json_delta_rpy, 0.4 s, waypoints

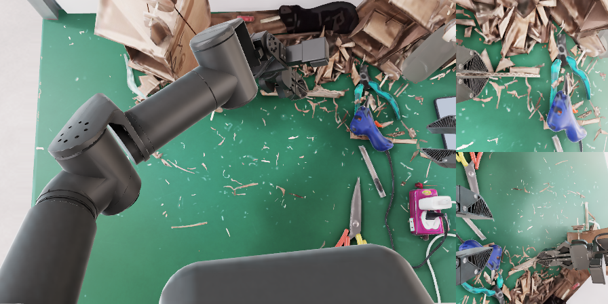R 309 -333 220, 22 61 -76, 94 -34 0, 39. L 469 -142 30, -2 -55 -84, -100 5 0, 7. Camera 155 32 870, 20 0 -98, -1 -100 0

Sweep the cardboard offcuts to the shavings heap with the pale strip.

{"right": {"rotation": {"roll": -0.1, "pitch": 0.0, "yaw": -0.1}, "grip": 0.37}, "left": {"position": {"x": 2.1, "y": -0.8, "z": 1.5}, "rotation": {"roll": -0.4, "pitch": -0.3, "yaw": 0.3}, "grip": 0.05}}
